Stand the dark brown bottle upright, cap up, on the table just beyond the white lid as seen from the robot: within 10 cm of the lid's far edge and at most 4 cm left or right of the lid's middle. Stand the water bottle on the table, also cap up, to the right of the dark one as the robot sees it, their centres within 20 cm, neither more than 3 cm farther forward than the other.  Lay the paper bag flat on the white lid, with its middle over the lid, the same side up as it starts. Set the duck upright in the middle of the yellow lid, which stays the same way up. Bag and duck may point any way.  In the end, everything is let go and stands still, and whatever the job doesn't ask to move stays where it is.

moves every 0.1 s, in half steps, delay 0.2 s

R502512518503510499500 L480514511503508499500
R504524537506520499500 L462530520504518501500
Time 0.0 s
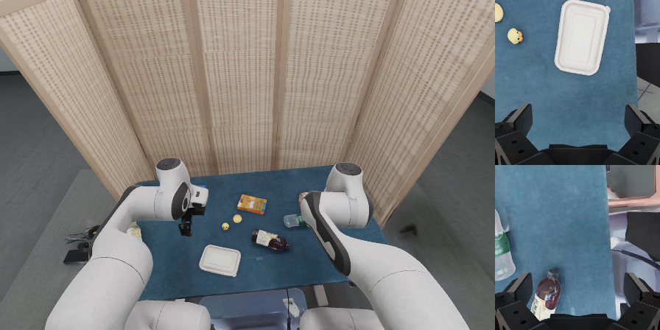C545 R567702358502600498496498400085e560615241 L441701365502600498494498400085e434615248

R506536551503526499500 L445544527503522499500
R506536551500526500500 L446546528500524500500
R506528548500524500500 L451536529500522500500
R504526547500524500500 L451536529500522500500
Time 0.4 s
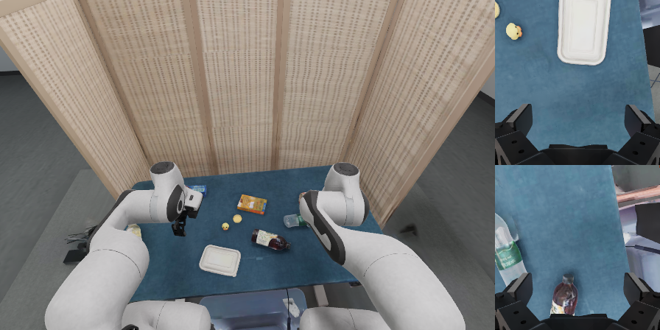C545 R568707365502600500482500402085e559612249 L434707368502600500481500402085e433613252

R505530545500526500500 L448538530500524500500
R506530548500526500500 L447540527500522500500
R506530548500524500500 L449538528500522500500
R504530547500526500500 L448538530500524500500
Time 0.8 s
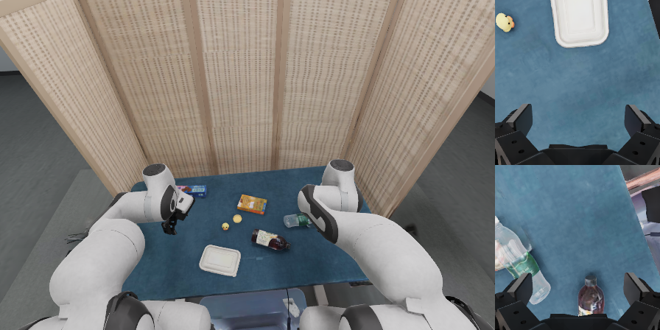C545 R570713374502600499464500407085e559609262 L423715374502600499465500406085e432610262

R504528547500524500500 L448538530499522502500
R506530548500524500500 L448540530499522502500
R505530549500526500500 L451538529500524500500
R507530546500524500500 L451536529500522500500
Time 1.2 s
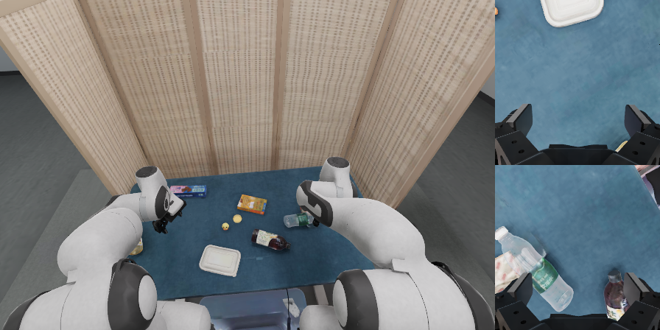C545 R571719383501600499447500415085e560607275 L413723379501600499450500414085e430608273

R508534552500528500500 L455536527500520500500
R509536557500532500500 L461532524500518500500
R505530545500522500500 L474522516501512498500
R504530547500522500500 L487508508
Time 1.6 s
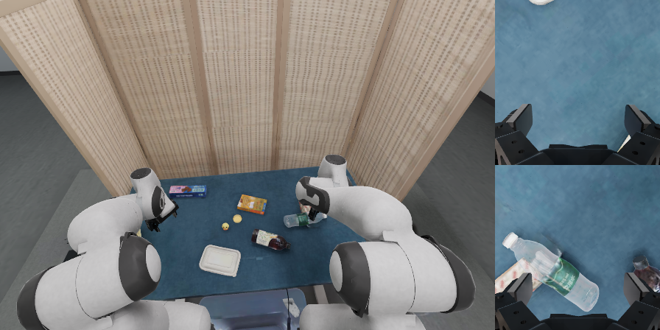C545 R572725393500600499431500428085e562608287 L403730384500600499437499423085e429608284

R506530551501530498500
R506528543501522498500
R507534546500522500500
R507532549500530500500
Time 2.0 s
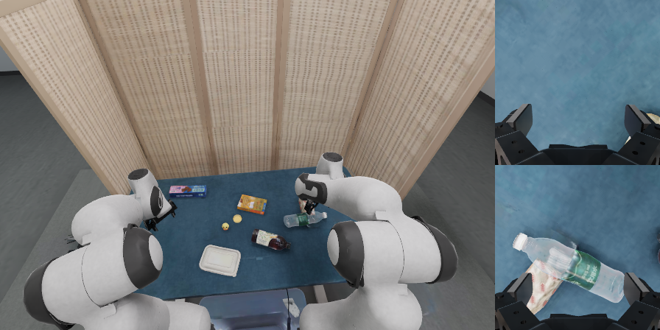C545 R573732402500600500419500442085e564611299 L400732386500600500434500425085e429608288

R507526546500522500500
R507534549498522499500
R506532551500530500500
R505526545500522500500
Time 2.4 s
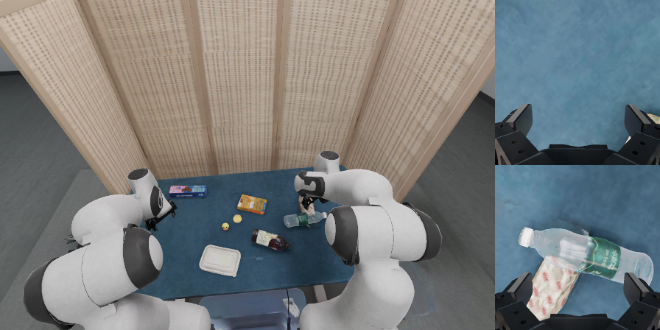C545 R575738411500600499410500457085e566615310 L400732385501600500434500425085e429608288

R506536543500522500500
R508540545501528498500
R505534542501522498500
R502546536498520499500
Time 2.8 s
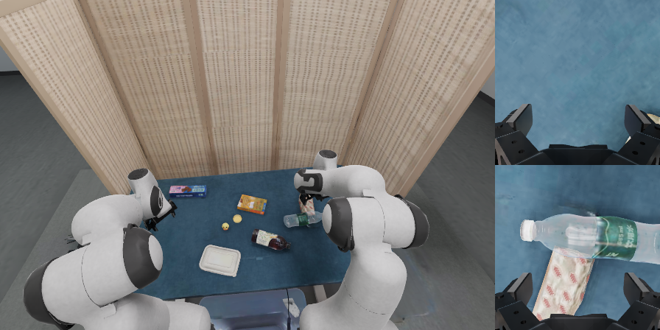C545 R576744420499600500403499475085e568620319 L400732385501600499434500425085e429608288

R506544526500522500500
R506546526500520500500
R501538523500514500500
R500528514500510500500
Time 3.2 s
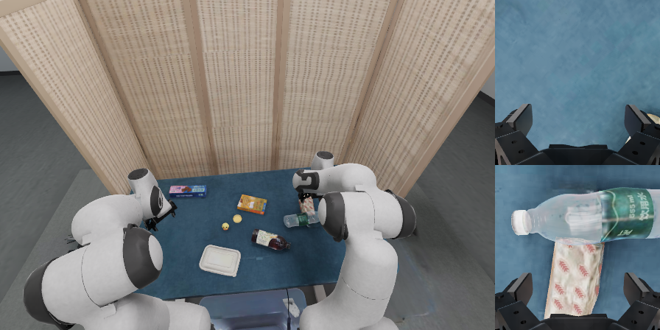C545 R577753426500600500400500491085e568626328 L400732385501600499434500425085e429608288

R499520509501508498500
R502524504501506498500
R501522503500504500500
R501516503500504500500
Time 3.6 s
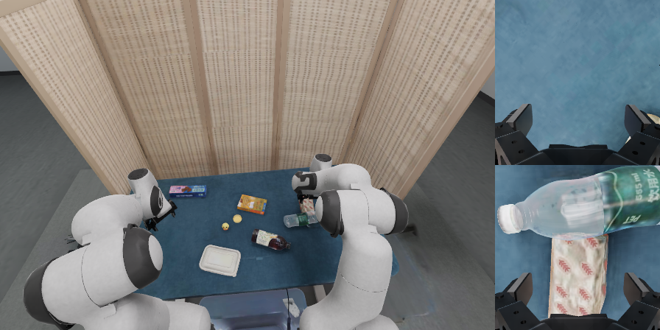C545 R577759429500600500400500498085e568629332 L400732385501600499434500425085e429608288

R502514504500506500500
R501516506
R499518504500504500500
R501512503
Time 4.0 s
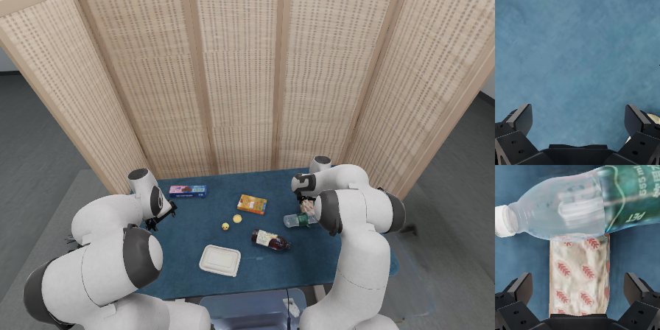C545 R577762429500600500400500502085e568631334 L400732385501600499434500425085e429608288

R502504501
hold
hold
hold
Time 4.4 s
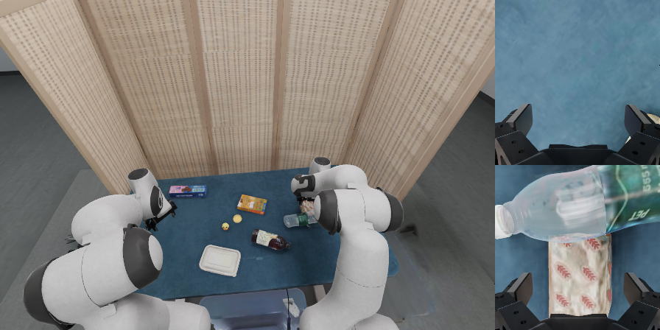C545 R577764430500600500400500503085e568632335 L400732385501600499434500425085e429608288

R498516496
R496530495
R496536492
R498524496
R499514497
R500512500
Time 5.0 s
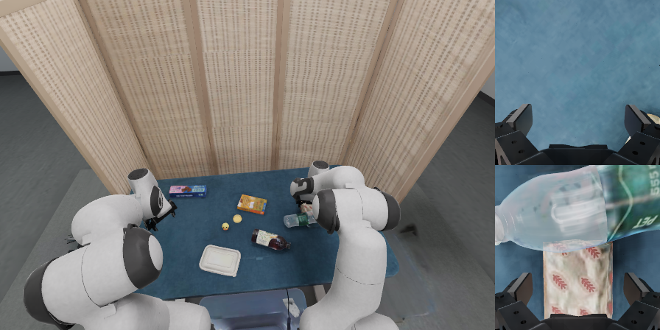C545 R576769428500600500400500503085e568634337 L400732385501600499434500425085e429608288

R500518500
R500518500
R499516502
R499516502
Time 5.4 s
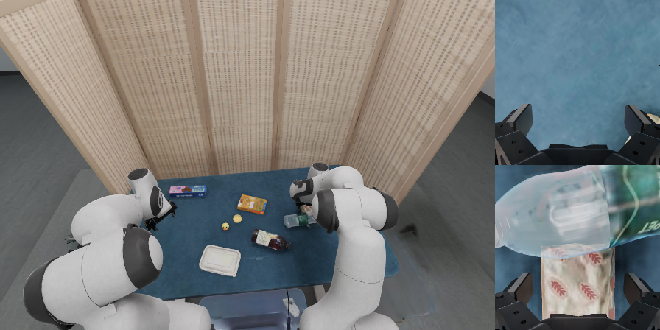C545 R576772428500600500400500503085e568635338 L400732385501600499434500425085e429608288

R499512502
R502506501500500500460
R502500501500500500460
R500498500500500500460
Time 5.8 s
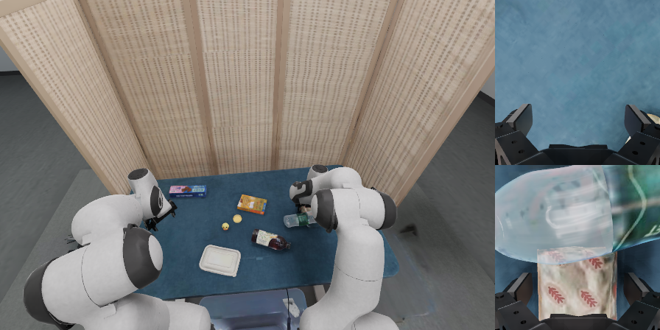C545 R576775428500600500400500503083e568637339 L400732385501600499434500425085e429608288

R500500500500500500460
R499502497500500500460
R500502500500500500460
R500502500500500500460
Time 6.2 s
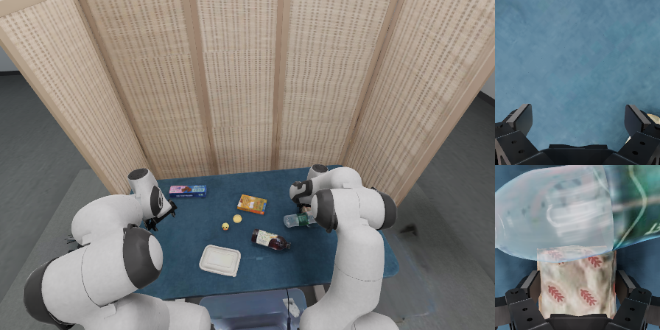C545 R576774428500600500400500503068e568637339 L400732385501600499434500425085e429608288

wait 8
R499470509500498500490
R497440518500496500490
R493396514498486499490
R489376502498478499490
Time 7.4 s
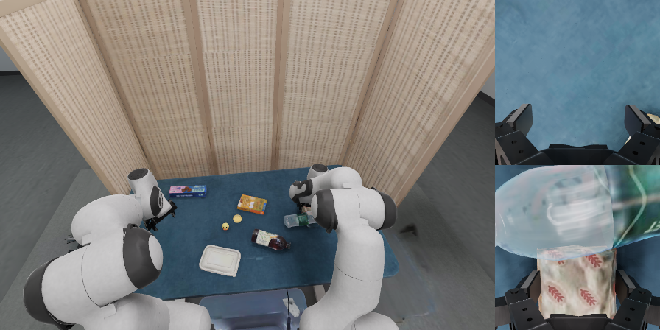C545 R576774429500600500400500502068e568637339 L400732385501600499434500425085e429608288

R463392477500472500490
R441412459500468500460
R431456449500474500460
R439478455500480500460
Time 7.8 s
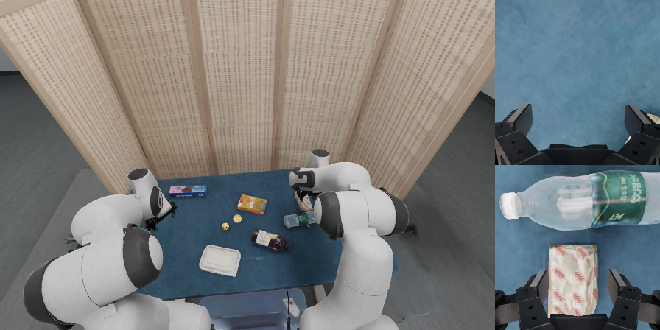C545 R571750429500600500401500485051e566626329 L400732385501600499434500425085e429608288

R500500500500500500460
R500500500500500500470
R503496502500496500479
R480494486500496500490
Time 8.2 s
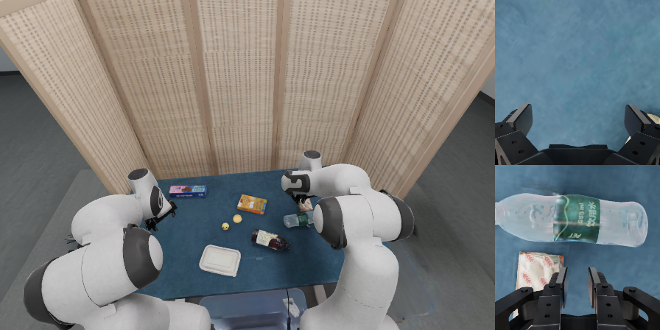C545 R563747423500600500403500476015e563621322 L400732385501600499434500425085e429608288

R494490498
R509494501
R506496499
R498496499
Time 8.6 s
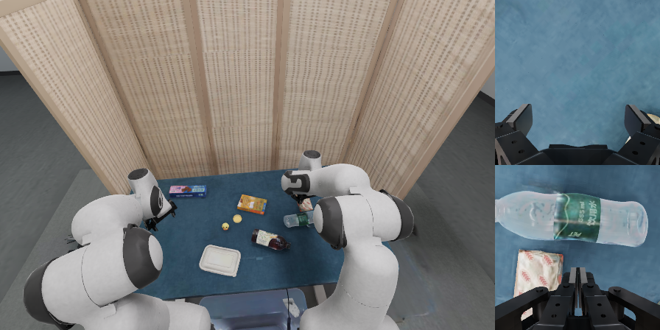C545 R562747423499600500403499474001e563621322 L400732385501600499434500425085e429608288

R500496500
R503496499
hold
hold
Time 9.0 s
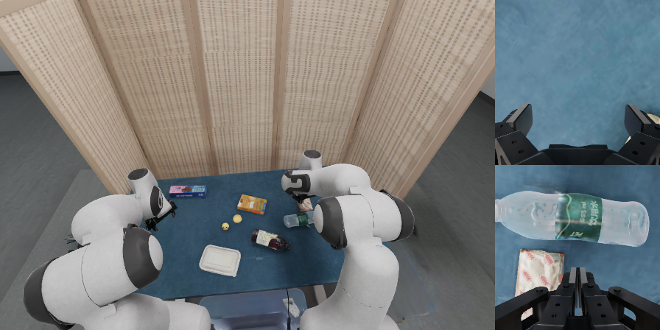C545 R562747423500600500404500474001e563621322 L400732385501600499434500425085e429608288

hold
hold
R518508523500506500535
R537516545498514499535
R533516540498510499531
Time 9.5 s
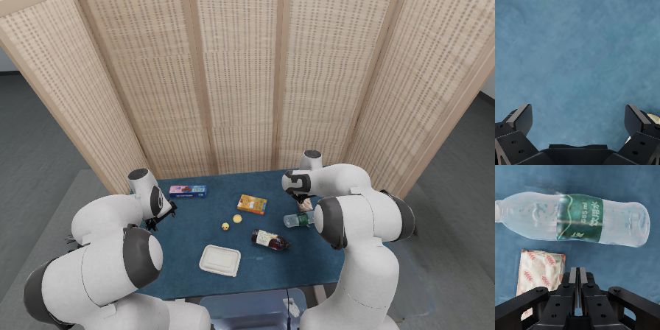C545 R562746423500600500403500475003e564622323 L400732385501600499434500425085e429608288

R525528534500508500540
R518530530502510501540
R528538537500510500540
R527536535500508500540
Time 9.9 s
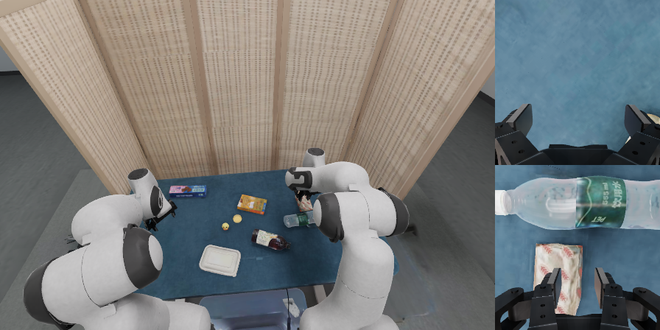C545 R568750430500600500402500482037e565626329 L400732385501600499434500425085e429608288

R511518520500506500534
R502512508502504501524
R502520504500502500515
R504526505500502500506
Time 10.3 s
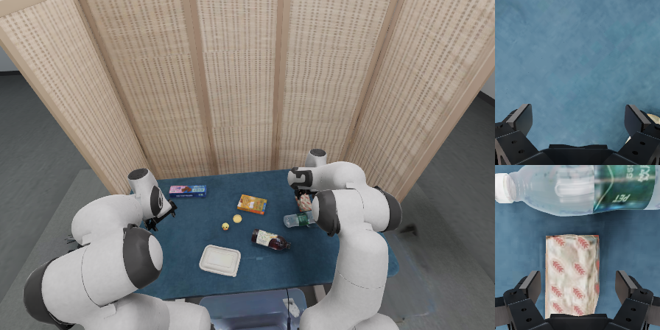C545 R572756435500600500401500488070e566631334 L400732385501600499434500425085e429608288

R504524508
R502514508
R503512507500502500500
R503516507
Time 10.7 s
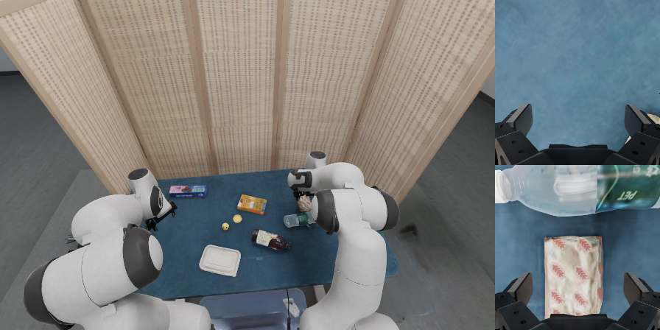C545 R573760435500600499401500489085e567633336 L400732385501600499434500425085e429608288

R503518507502502501500
R501512506
R501504503
hold
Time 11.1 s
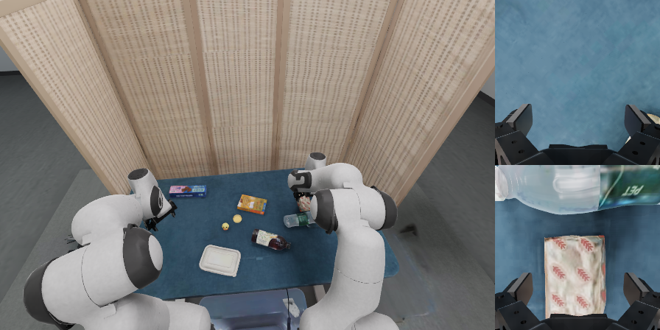C545 R573763436500600500400500490085e567635338 L400732385501600499434500425085e429608288

hold
hold
hold
hold
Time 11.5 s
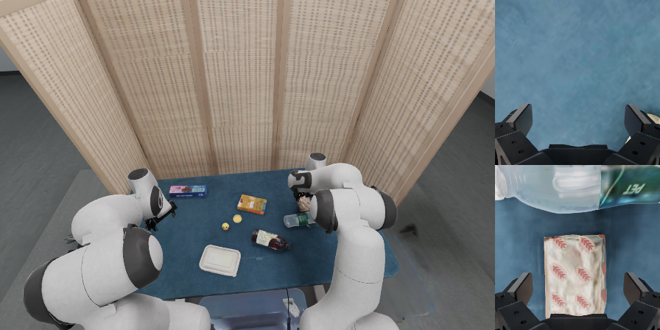C545 R574763436500600500400500490085e567635338 L400732385501600499434500425085e429608288

R501520503
R502536504
R504542505
R504526505
R501514503
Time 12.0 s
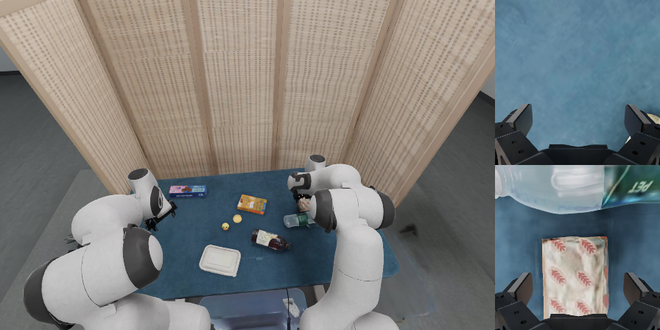C545 R574766436500600500400500490085e567637339 L400732385501600499434500425085e429608288

R500514500
R500520500
R501518503
R501514503
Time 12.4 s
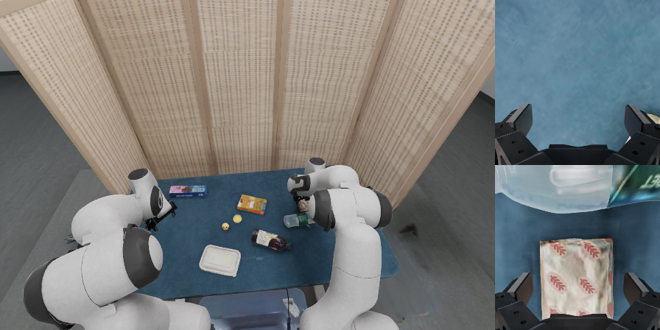C545 R574772436500600500400500490085e567640341 L400732385501600499434500425085e429608288

R501514503
R500514500
R501508503498500499460
R499500502498500499460
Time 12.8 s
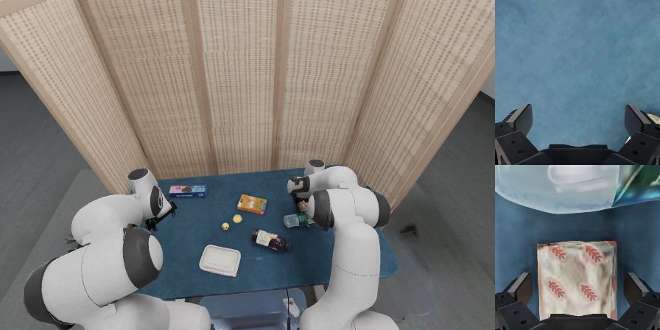C545 R574775436500600500400500490085e567641343 L400732385501600499434500425085e429608288

R499498502498500499460
R500500500500500500460
R501502498500500500460
R501502498500500500460
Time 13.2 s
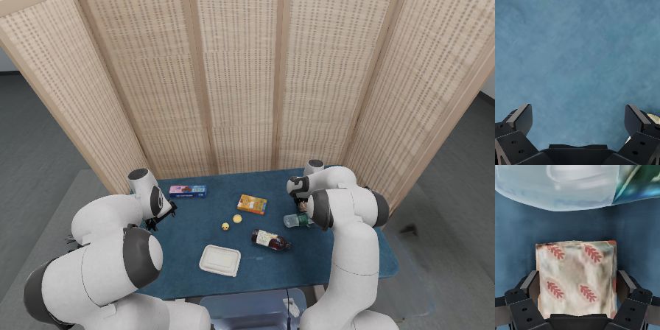C545 R574775437500600500400500490069e567642343 L400732385501600499434500425085e429608288

R501502498500500500460
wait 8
R501472498
R501442498500496500490
R495402497500488500490
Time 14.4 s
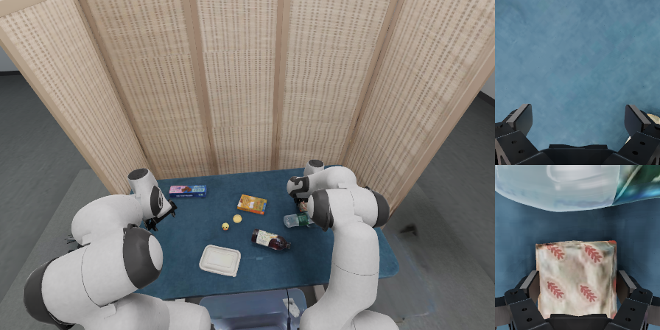C545 R574775437500600500400500490069e567641342 L400732385501600499434500425085e429608288

R489384495500480500490
R467396477500474500490
R450414463500472500490
R435450453500476500490
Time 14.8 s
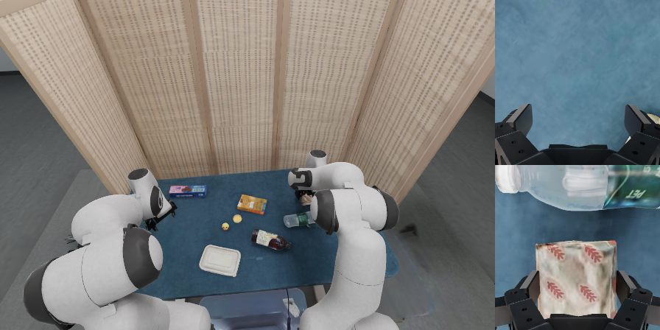C545 R573756436500600500402500480069e566632335 L400732385501600499434500425085e429608288

R439476455500482500490
R444492458500484500490
R467494477500490500490
R464490475500490500490
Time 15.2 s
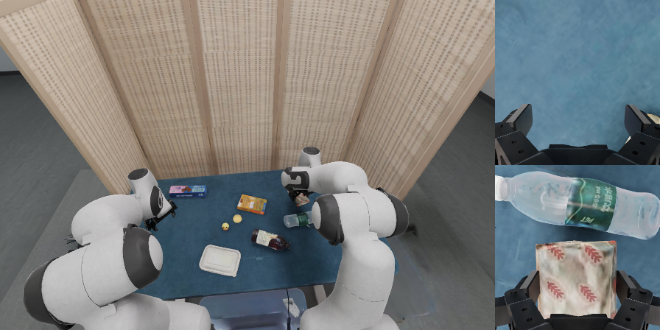C545 R561747427500600500407500464069e563624326 L400732385501600499434500425085e429608288

R456494469500488500490
R436498456500484500490
R456494472503490499490
R466492476502492501490
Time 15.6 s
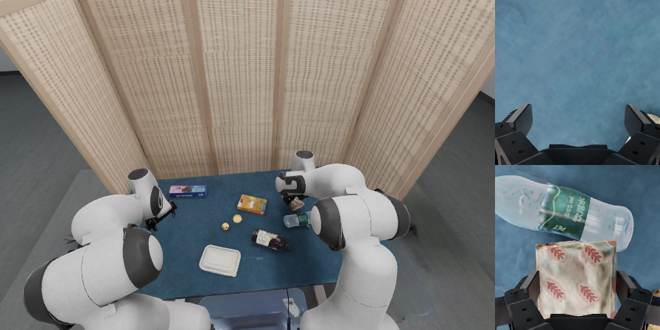C545 R552747421500600499410500456069e561621322 L400732385501600499434500425085e429608288

R460496470500488500490
R436498456500484500490
R455494471502490501490
R467494474502492501490
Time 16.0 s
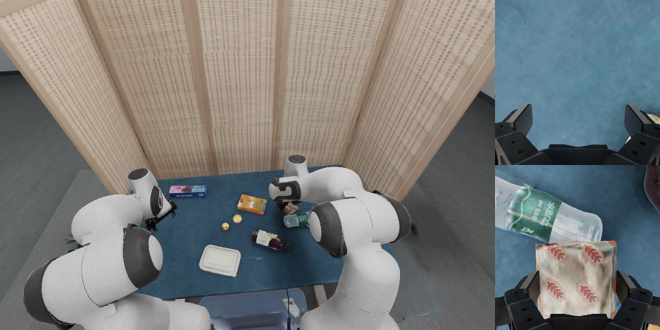C545 R543747414500600499415500448069e559619318 L400732385501600499434500425085e429608288

R463496472500488500490
R435496457500484500490
R453492472500492500490
R466494476502492501490
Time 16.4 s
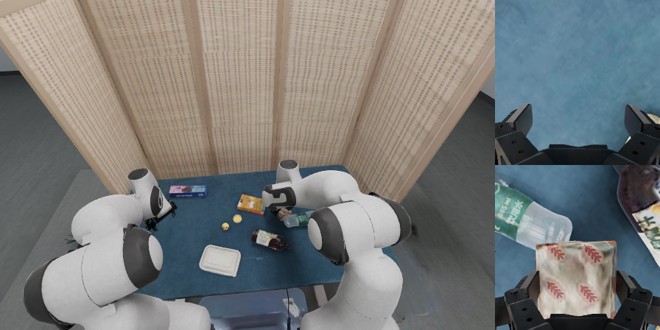C545 R534747407500600499420500441069e557617314 L400732385501600499434500425085e429608288

R462498471500488500490
R436498456500484500490
R455492471502492501490
R467492477502492501490
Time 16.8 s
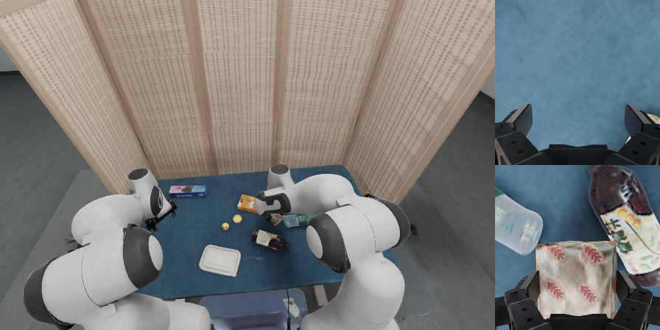C545 R524747400501600499425500434069e555615311 L400732385501600499434500425085e429608288

R462498471500488500490
R434498454500484500490
R455494471502492501490
R468494476502492501490
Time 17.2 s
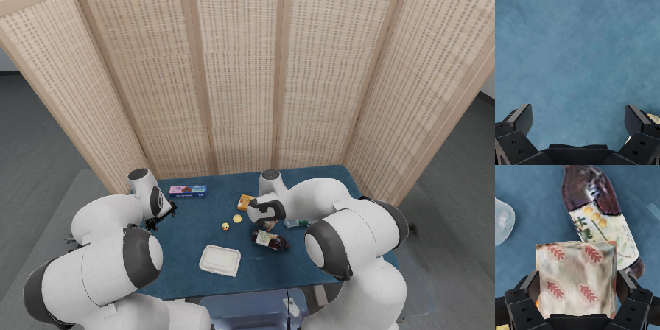C545 R515747394501600499431500428069e553614308 L400732385501600499434500425085e429608288

R461496473500488500490
R433498456500484500490
R453494470502492501490
R468494476502492501490
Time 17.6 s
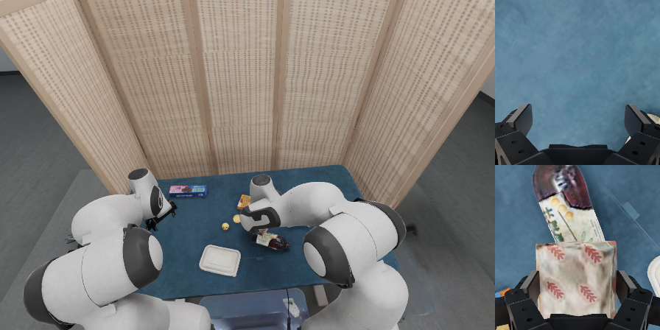C545 R506747387501600499437500422069e551613305 L400732385501600499434500425085e429608288

R462496471500488500490
R434496454500484500490
R455494471500492500490
R469496478500492500490
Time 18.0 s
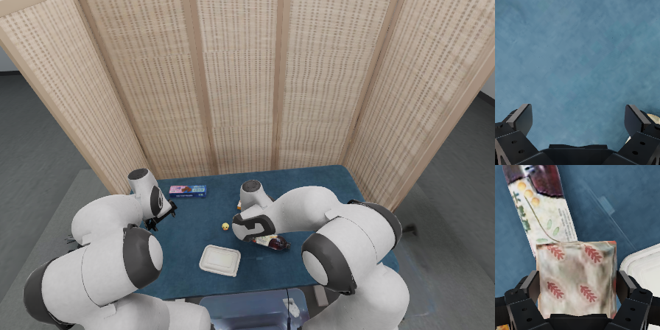C545 R497747380500600500444500417069e549613303 L400732385501600499434500425085e429608288

R462498474500488500490
R434498454500484500490
R453496470500492500490
R466502479500492500490
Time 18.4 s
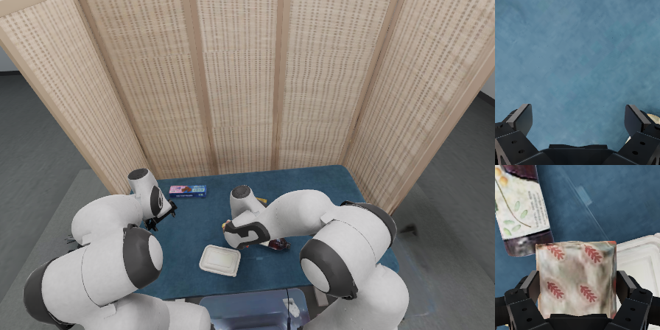C545 R488747373500600499452500413069e547613302 L400732385501600499434500425085e429608288

R460508477500486500490
R435512457500482500490
R456504472502490501490
R475522487500488500490
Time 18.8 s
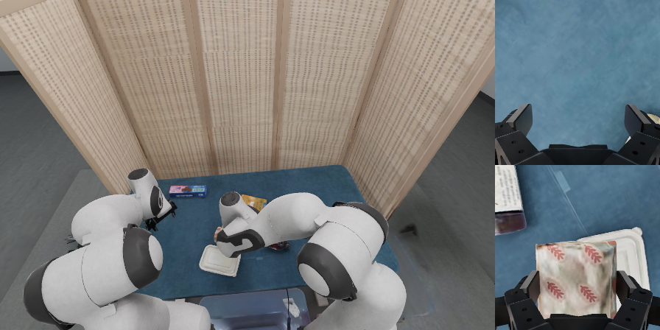C545 R478748367501600499460500408069e544613302 L400732385501600499434500425085e429608288

R478544490500482500490
R459562474500478500490
R470560484502482501490
R491546503502488501490
